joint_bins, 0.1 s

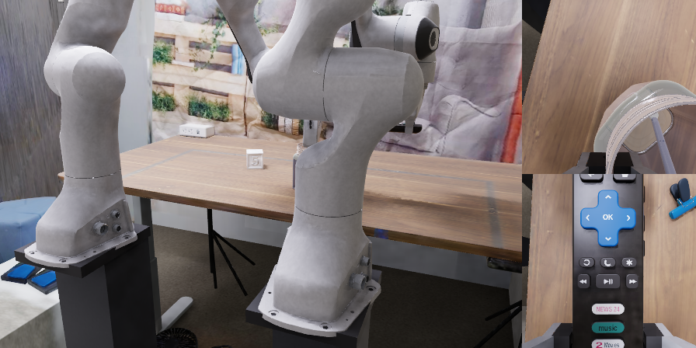R joints 0 1 -9 -141 0 142 -56, 473 -322 205, 1 0 -100, 100 4 1, 41. L joints -30 21 -7 -127 4 147 -99, 437 -83 123, -1 0 -100, 97 24 -1, 5. Camera -679 -429 417, 88 39 -29, 40 -92 0

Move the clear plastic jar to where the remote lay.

128 128 128 128 128 128 128 0 128 128 128 128 128 128 128 0
